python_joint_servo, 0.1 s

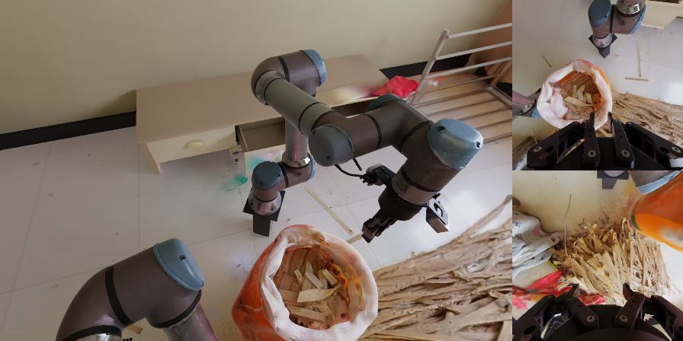R joints 45 -126 110 -95 -69 -42, 381 -444 731, 49 1 -87, -3 100 -1, 88. L joints 40 -102 86 -78 -98 -8, 340 141 747, -6 -15 -99, 66 74 -15, 29. Camera 139 -183 1349, -18 56 -81, 95 30 0
right.servo_j([0.794, -2.206, 1.925, -1.665, -1.213, -0.732])
right.gripper.move(0.088)
left.servo_j([0.706, -1.777, 1.492, -1.359, -1.714, -0.131])
left.gripper.move(0.029)

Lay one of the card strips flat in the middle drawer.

left.servo_j([0.834, -1.637, 1.595, -1.597, -1.692, 0.000])
